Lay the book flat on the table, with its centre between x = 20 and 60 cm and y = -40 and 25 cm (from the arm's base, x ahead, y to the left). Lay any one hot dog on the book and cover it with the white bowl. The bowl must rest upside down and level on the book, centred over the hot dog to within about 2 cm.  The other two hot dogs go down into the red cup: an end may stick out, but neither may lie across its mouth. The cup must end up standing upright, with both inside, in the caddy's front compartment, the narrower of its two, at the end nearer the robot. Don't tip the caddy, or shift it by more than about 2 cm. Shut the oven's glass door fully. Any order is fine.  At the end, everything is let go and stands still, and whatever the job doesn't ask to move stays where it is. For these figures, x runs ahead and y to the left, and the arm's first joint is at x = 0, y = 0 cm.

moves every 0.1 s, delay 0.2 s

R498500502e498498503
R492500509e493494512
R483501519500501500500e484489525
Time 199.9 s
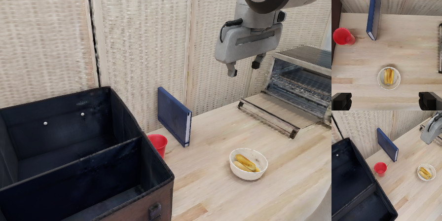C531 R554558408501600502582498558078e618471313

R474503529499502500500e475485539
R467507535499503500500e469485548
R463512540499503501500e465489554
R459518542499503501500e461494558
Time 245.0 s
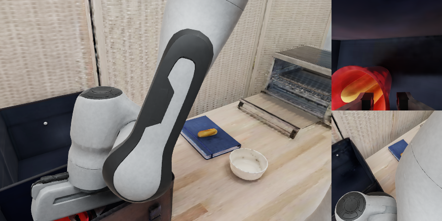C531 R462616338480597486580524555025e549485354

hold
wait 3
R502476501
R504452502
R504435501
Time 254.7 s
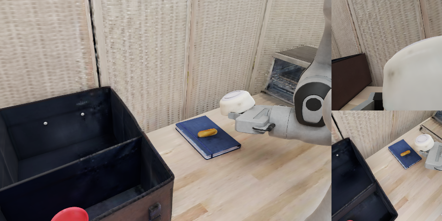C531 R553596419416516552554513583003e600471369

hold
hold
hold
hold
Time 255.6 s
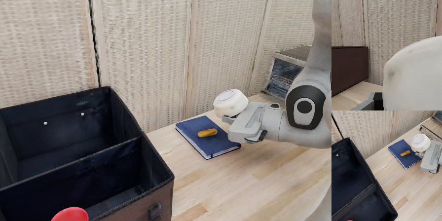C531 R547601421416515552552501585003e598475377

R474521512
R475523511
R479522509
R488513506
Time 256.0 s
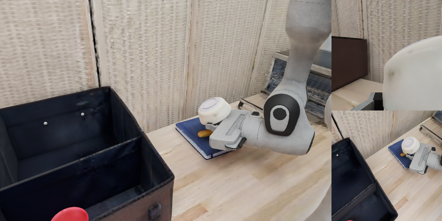C531 R536611426416515552552501585003e594483390

R495513503
R498514501
R498518501
R497514501
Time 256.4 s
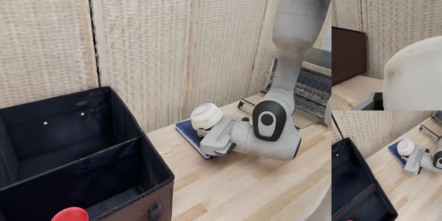C531 R532619428416516552553501585003e591491398

R498505501
R499504500
R500505500
R500508500
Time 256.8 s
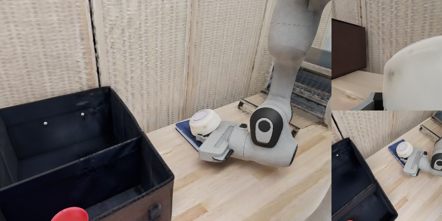C531 R531623428416516552553501585003e591496402

R499507501
R499506500e491505502
R499506500e490504502
R499503500
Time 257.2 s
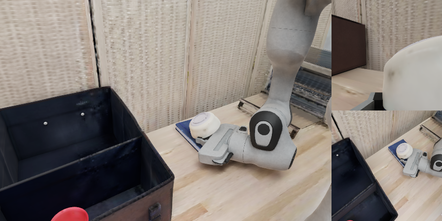C531 R531626428416516552553500585003e590498404

hold
hold
hold
R500500501500500499514
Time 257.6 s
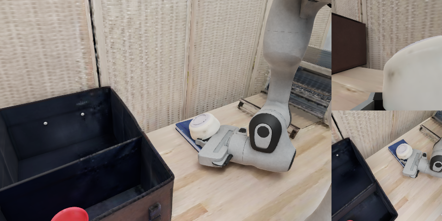C531 R531627428416515552553500585003e588500404

R500500501500500499511
R500500501500500500510
hold
hold
hold
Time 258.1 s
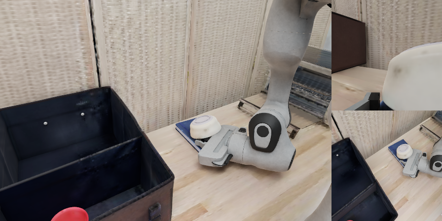C531 R531627428416516552553500585012e588499404

hold
R508500494496500493500
R516501488491500486500
R500500500500500500500
R500500500500500500500
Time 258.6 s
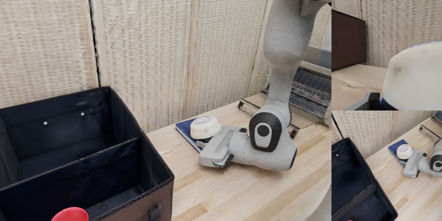C531 R533628427417521551552500585012e588499404

R497504503
R497500504
R497500503
hold
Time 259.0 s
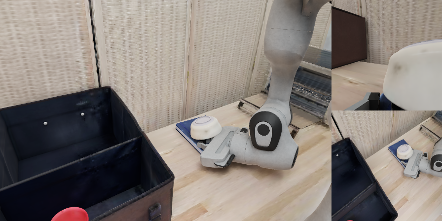C531 R533628427417522551552500585012e588498403

hold
hold
hold
R499497500500500500488
R499494500500500500488
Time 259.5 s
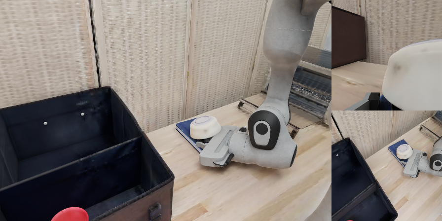C531 R532629427417522551552501585012e588498403

R502495499499500498500
R505498498498500496500
R505499497497500496500
R504499498498500497500
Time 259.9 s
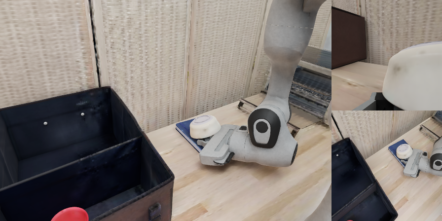C531 R533627427417524551552500585000e588496401

R504499498498500496500
R504499498498500496500
R504498497497500496500
R504498497498501496500
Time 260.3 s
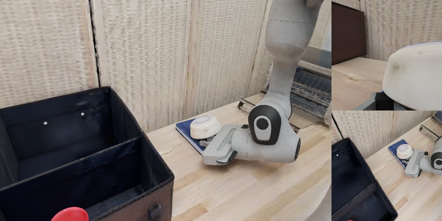C531 R535628426419532550552500585000e588493399

R504499498498501496500
R504499498498500497500
R502499499
hold
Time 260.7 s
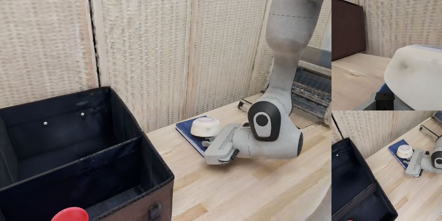C531 R537627425421537549553500585000e587490396

hold
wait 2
R508500495
R516500490
R523499487
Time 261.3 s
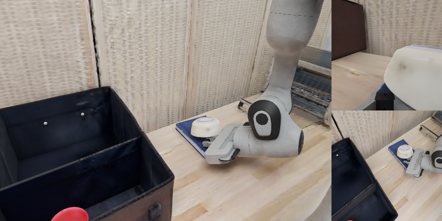C531 R537627424421538549553500585000e588489395

R522498488
R518492489
R517487489
R515465491
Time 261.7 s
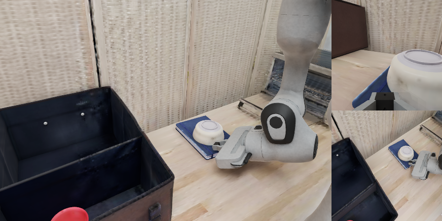C531 R545627420421538549553500585000e591487394

R513448493
R509450495
R505465494
R502488497
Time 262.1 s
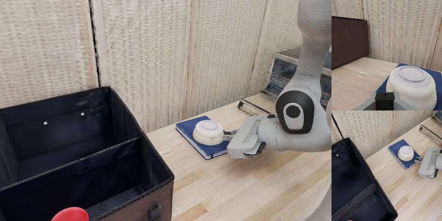C531 R551612416421537549553500585000e594476379

R501498500
hold
hold
hold
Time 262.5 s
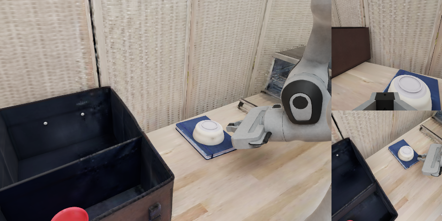C531 R552606415421538549553500585000e595470367

hold
R512502513500504500500e504502507
R548506544500515502500e517508522
R601514573500527503500e536518539
R648524572501532502500e554527547
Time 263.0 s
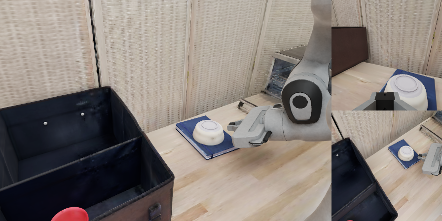C531 R556606420424538553558501582000e598471369

R594518535501518501500e535518528
R593517513500516500500e535518518
R605517503498520498500e534517511
R616517497500519497500e541518509
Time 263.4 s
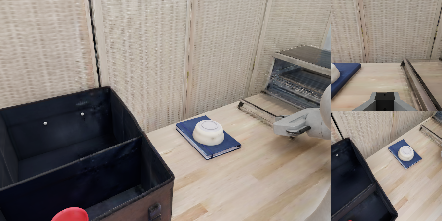C531 R604614443448535578584502555000e616480383

R543509491501505500500e521511505
R489501504
R488498508
R502498500
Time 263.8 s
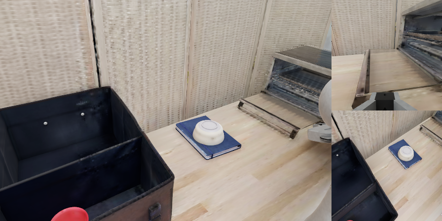C531 R633619443464538585592500539000e626485386

R504499497
hold
hold
hold
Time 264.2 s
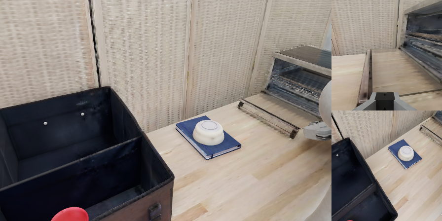C531 R634619442464538585592500538000e625484386

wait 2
R501512502
R503524505
R504531507
R503526508
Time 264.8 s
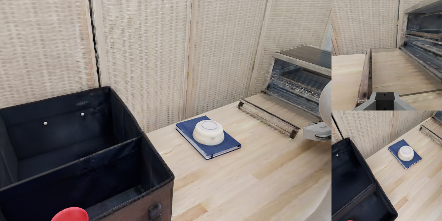C531 R634621443465538585592500538000e625486387

R502514505
R498508507
R495505510
R495504511
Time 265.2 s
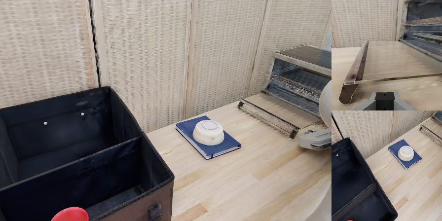C531 R635630446464538585592500538000e628494395

R496504508
R497502506
R497502505
R496502506
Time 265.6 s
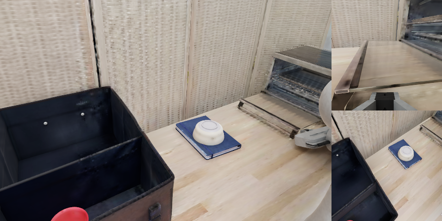C531 R633631449464537586592500539000e627495397

R496502507
R497501506
R499501503
hold
